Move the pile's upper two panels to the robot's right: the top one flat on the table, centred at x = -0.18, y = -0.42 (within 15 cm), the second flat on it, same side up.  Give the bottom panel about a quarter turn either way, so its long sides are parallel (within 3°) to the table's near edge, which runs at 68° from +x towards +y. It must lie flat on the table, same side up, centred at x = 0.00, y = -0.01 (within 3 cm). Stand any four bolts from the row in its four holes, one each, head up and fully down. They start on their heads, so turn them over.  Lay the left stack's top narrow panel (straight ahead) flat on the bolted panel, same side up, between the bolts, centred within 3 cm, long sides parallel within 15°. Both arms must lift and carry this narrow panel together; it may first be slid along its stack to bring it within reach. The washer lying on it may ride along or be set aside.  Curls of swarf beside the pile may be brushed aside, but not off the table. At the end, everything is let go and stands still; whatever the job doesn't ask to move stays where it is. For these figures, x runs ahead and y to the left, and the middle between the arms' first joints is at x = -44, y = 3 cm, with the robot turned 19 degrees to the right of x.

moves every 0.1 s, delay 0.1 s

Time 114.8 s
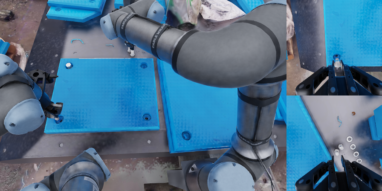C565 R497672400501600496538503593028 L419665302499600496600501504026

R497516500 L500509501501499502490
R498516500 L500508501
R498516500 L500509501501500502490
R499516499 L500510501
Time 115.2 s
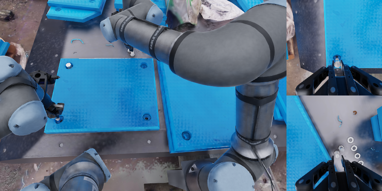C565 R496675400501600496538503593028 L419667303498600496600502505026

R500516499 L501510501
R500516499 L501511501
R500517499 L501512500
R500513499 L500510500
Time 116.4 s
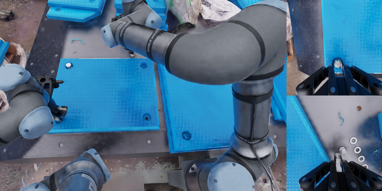C565 R496682400501600496538504592015 L419674303497600496600503505026

R501498501500500500485
hold
hold
hold
R500492500 L500499500500500501514
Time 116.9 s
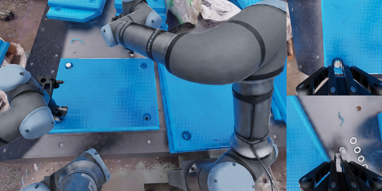C565 R496681400501600496538504592015 L419675303497600496600503505026

R500485501 L500500500500500501512
R500465501 L500499500500500501512
R500447502 L500498500500500500512
R498435500502500504490 L500491500500500500511
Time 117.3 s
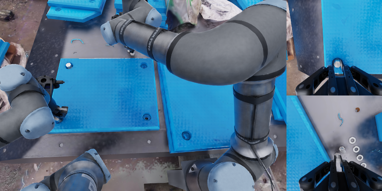C565 R496678400501600495538504592015 L419675303496600496600504505032

R496428499503500507490 L500483501
R491435492507500517490 L500465501500500499500
R487443486510501525490 L500449501500500498500
R482451479515501536490 L505440510499501491500
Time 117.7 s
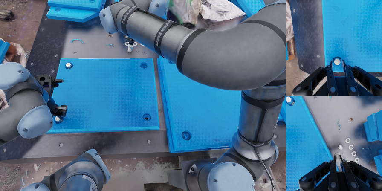C565 R495662400495600498538504593015 L419671303496600496600504505038

R478456473518501543490 L510436518498502485500
R476458470520502548490 L521441542496504473500
R475458467521502551490 L530448563494506462500
R476458465522502552490 L538455581492508453500
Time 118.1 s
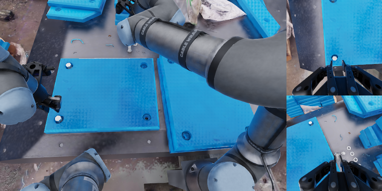C565 R490652395462592512538504592015 L422657307508600494600492503038

R476457463522501553490 L543459593491509448500
R477456462522501553490 L545462599491509445500
R478456461522501554490 L546463603491509443500
R480459462521501552490 L546464604491509443500
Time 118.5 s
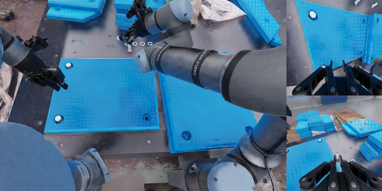C565 R483642388428564527538503592015 L432647328547587485588453498038

R481461462520501550490 L546464605491509442500
R484465465518501545490 L545465606490509443500
R485470466516500540490 L545465606490509443500
R489477472513500532490 L542467600490508446500
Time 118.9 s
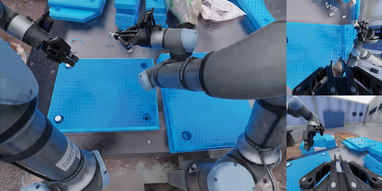C565 R478633382411529536539503592015 L443638353580554474555417497038

R492484477509500524490 L541469595491508449500
R495491485506500515490 L542475574493506458500
R497495491503500509490 L544481555494504466500
R498498495502500505490 L539488532496502478500
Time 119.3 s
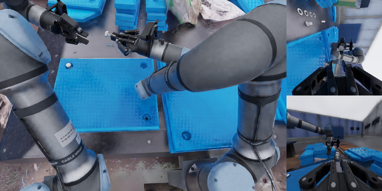C565 R476628376408505538538503592015 L453630375592514464516401501038

R499499497 L533493516498501486500
L522496507499501493500
L514498503499500496500
L507499502
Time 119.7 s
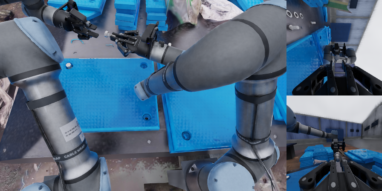C565 R476627375408501538538503592015 L461627380593500463501400503038

L503499501
hold
hold
hold
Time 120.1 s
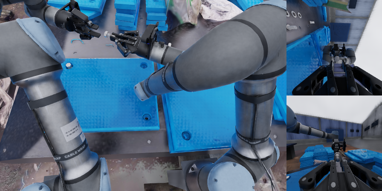C565 R476627375407501538538503592015 L463627381593498463500400504038

L505500499
L511500497
L520499493
L528498490
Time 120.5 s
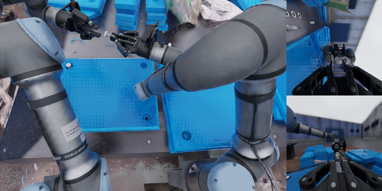C565 R476627375407501538538504592015 L464627381593498463499400504038

L527497489
L525498490
L517498492501500501492
L511499495501500501492
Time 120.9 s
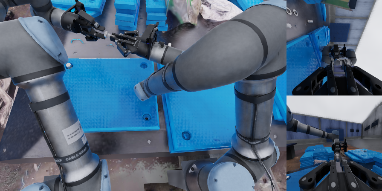C565 R476628375407501538538504592015 L470627378593498463499400504038

L506499497501500501462
L503499498500500500462
L502499499500500500467
L501499499500500500470
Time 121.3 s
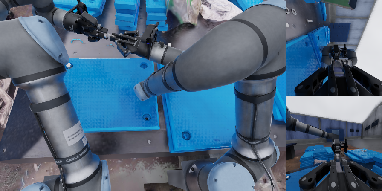C565 R476628375407501538538504592015 L472627378593498463500400504027

L501499499500500500476
L501499499500501500476
L500499499500501500476
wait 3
R500501501499500499514
R499501501499500499513
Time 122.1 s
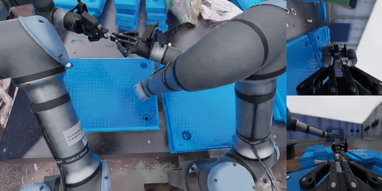C565 R476627375407501538538503592015 L472627378593499463500400504024

R499501501499500499513
R499501501500500500513
R500501501500500500511
hold
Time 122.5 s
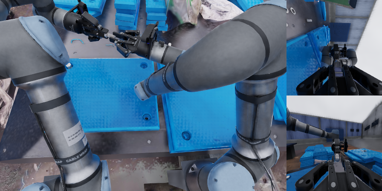C565 R476627375407502538538504592029 L472627377593498462500400504024

hold
hold
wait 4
R500500499
R499500499
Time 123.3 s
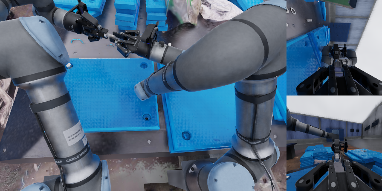C565 R476627375407502538538503593028 L472627377593498462500400504024

R506500497 L494500502
R512500494 L487500505
R529501491499499498500 L483503501501499504490
R544502489499498495500 L481506495501498507490
R553508500498495486500 L492512476501497516490
R558516512497493477500 L503517457502496523490
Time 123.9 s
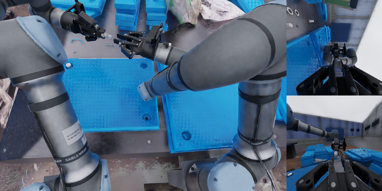C565 R482628374407504537537503593028 L469628378593501463502400504024

R561523526496490467500 L516524435502494532490
R551520524496491471500 L516520444502495527490
R552522529496490467500 L522524432502493532490
R542516523496491474500 L517518449501495523490
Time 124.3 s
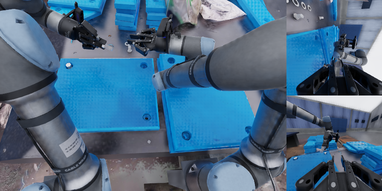C565 R495634379409526531532498595028 L471632366592521466524403503024

R547520528496490470500 L521522437502494529490
R538515522497491476500 L517517452501495522490
R547521528496489469500 L521522439502494528490
R556525534495488463500 L524526427502493534490
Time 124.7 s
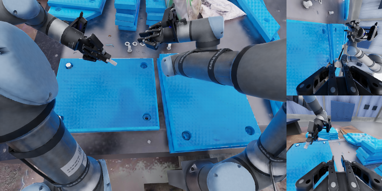C565 R505639386415548523523495597028 L475637352586541471544410504024

R565530541494486456500 L529531414503492540490
R573533545493484450500 L534536405504491545490
R578534547493483447500 L538539402505491549490
R581534548492482446500 L550542411508491551490
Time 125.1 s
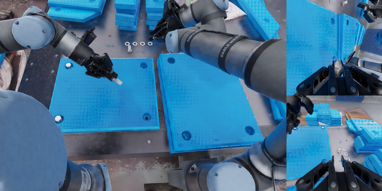C565 R517645395431571514513493599028 L481643336573563475566425505024

R582535548492482446500 L559545421510492553490
R576538545492484450500 L566543441513494549490
R570541541493485454500 L570540458514496545490
R553545531495488465500 L567533473514498538490
